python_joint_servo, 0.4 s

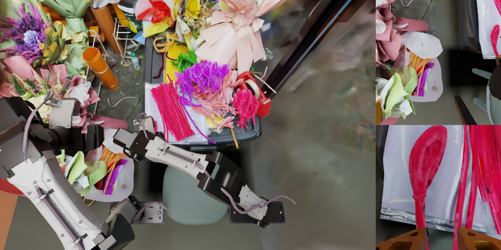R joints 64 131 109 -61 27 44, 275 160 77, 45 -9 -89, 26 -94 22, 22. L joints 37 76 96 -90 16 35, 225 345 312, 44 -1 -90, -1 -100 1, 94. Camera 43 42 869, 35 -1 -94, 0 -100 1
right.servo_j([1.114, 2.278, 1.900, -1.057, 0.469, 0.766])
right.gripper.move(0.022)
left.servo_j([0.645, 1.324, 1.683, -1.568, 0.279, 0.612])
left.gripper.move(0.094)

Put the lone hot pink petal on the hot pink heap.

right.servo_j([1.141, 2.271, 1.894, -1.026, 0.451, 0.779])
right.gripper.move(0.023)
